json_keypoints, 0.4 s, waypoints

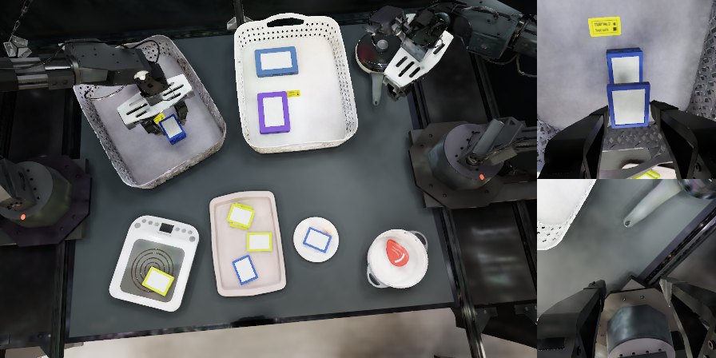R 140 -331 142, -1 0 -100, 63 -78 0, 52. L 130 170 71, -1 1 -100, 45 -90 -1, 40. Camera -232 -28 833, 28 -1 -96, -8 -100 -1
{"right": {"points": [141.0, -330.7, 262.4, 116.9, -303.2, 142.6, 162.3, -359.0, 142.2]}, "left": {"points": [131.3, 168.6, 190.7, 143.8, 143.2, 70.3, 117.0, 197.0, 71.1]}}

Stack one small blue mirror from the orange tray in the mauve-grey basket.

{"right": {"points": [141.5, -331.2, 262.7, 117.3, -303.6, 142.9, 163.1, -360.0, 142.6]}, "left": {"points": [144.1, 175.6, 168.7, 155.2, 152.7, 48.3, 130.8, 201.4, 49.1]}}
